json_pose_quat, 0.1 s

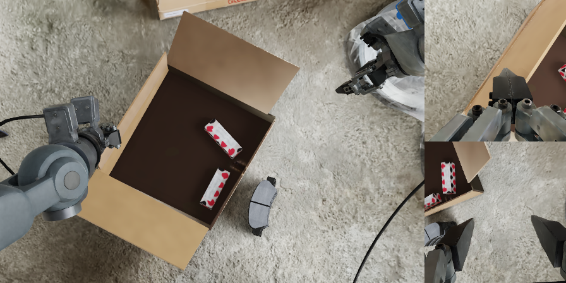R 423 -262 202, 8 43 -90, 53 -78 -32, 61. L 420 184 161, 43 -20 -88, -6 -98 19, 0. Camera 136 38 1331, 19 -3 -98, -15 -99 0
{"right": {"position": [0.423, -0.262, 0.202], "rotation": [0.200, -0.939, -0.262, -0.097], "gripper": 0.061}, "left": {"position": [0.420, 0.184, 0.161], "rotation": [0.102, 0.969, -0.008, 0.225], "gripper": 0.000}}

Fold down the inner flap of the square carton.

{"right": {"position": [0.432, -0.255, 0.201], "rotation": [0.210, -0.933, -0.278, -0.096], "gripper": 0.021}, "left": {"position": [0.393, 0.155, 0.150], "rotation": [0.103, 0.969, -0.008, 0.222]}}
